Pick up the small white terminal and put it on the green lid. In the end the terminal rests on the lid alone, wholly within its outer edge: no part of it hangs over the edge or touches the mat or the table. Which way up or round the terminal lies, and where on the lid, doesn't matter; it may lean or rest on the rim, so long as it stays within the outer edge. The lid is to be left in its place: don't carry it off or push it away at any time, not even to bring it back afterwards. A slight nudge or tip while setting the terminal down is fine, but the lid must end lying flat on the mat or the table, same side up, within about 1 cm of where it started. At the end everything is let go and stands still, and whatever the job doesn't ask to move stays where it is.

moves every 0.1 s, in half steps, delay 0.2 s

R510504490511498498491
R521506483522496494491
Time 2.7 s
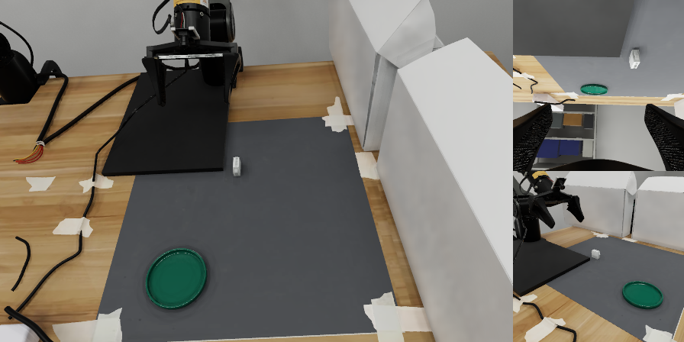C551 R469582355496566425600503498100

R533518470542494492477
R543530460556492492481
R548544461566496493473
R548554464569502495480
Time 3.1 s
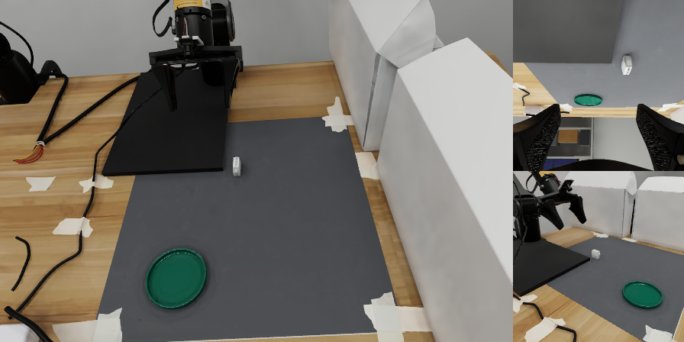C551 R473584352500577436600500501078

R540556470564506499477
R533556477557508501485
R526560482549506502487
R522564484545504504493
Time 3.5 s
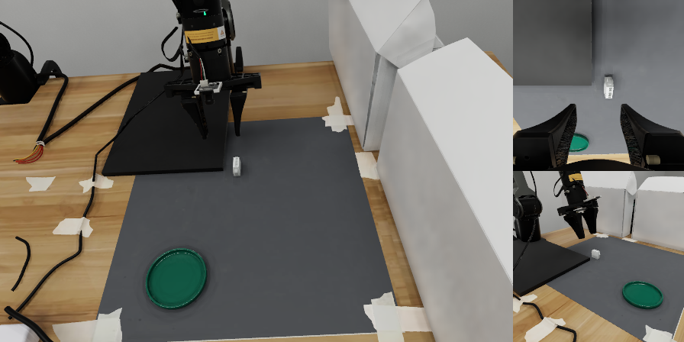C551 R480593346502595469600498501044

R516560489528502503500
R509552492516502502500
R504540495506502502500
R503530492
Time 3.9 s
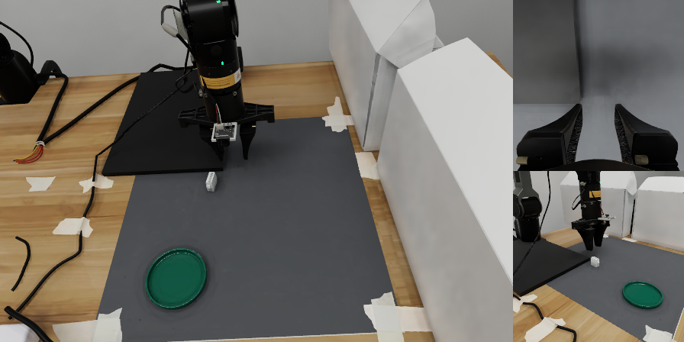C551 R483603344500600491600500499034

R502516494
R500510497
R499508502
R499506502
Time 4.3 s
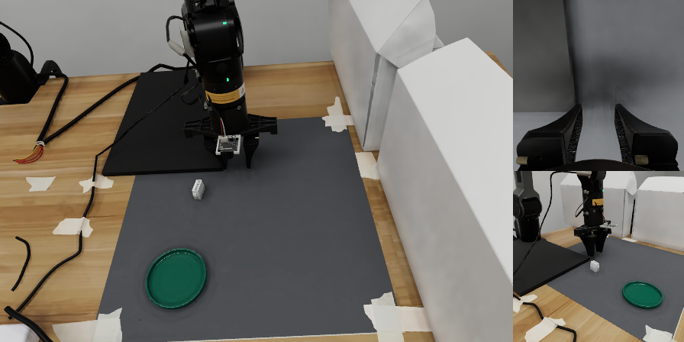C551 R484607343500600493600500497034

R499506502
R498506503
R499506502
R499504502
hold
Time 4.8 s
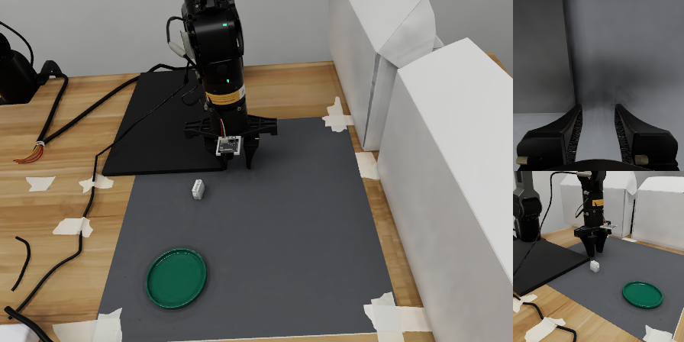C551 R484607343500600493600500497034

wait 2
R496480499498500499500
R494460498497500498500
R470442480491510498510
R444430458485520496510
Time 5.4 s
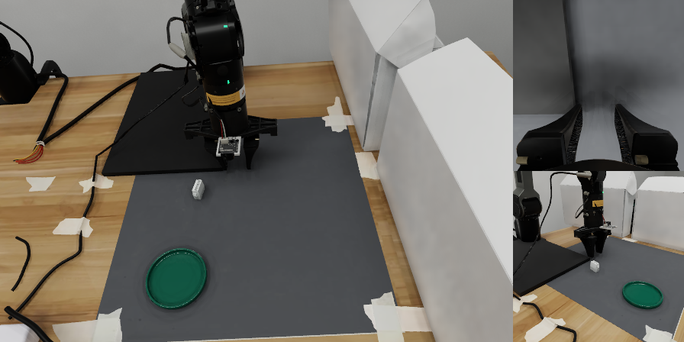C551 R484607343499600493600500497034

R434454445491526498506
R432482443498524499500
R448514456507518498500
R461534468511514498500
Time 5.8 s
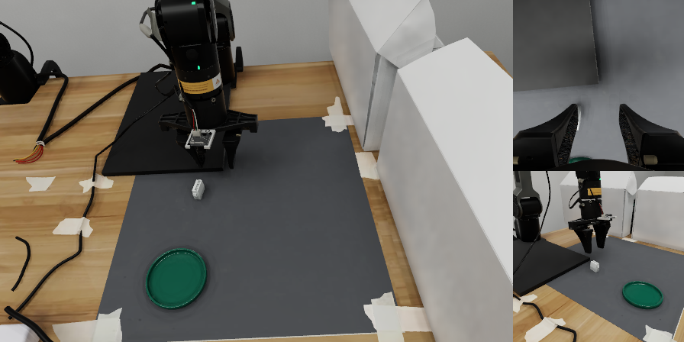C551 R475600337499599487599500487044

R479536479508508499500
R489532484
R494522488
R497514488
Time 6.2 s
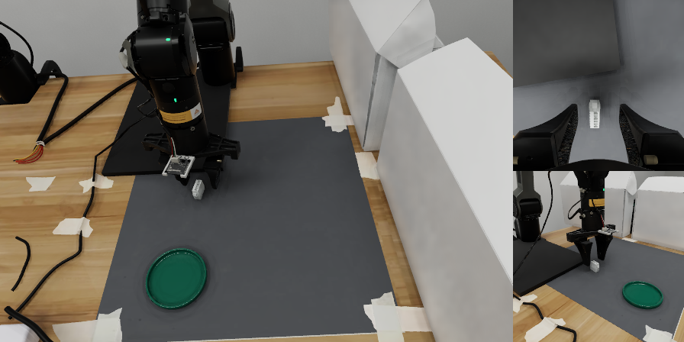C551 R469606333498600494598501480044

R497506490
R498500493
R498498496
hold
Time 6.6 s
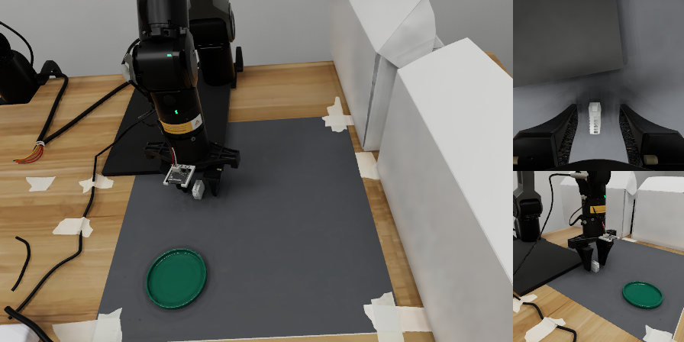C551 R469608331498600494598501480044

hold
R498498496
hold
hold
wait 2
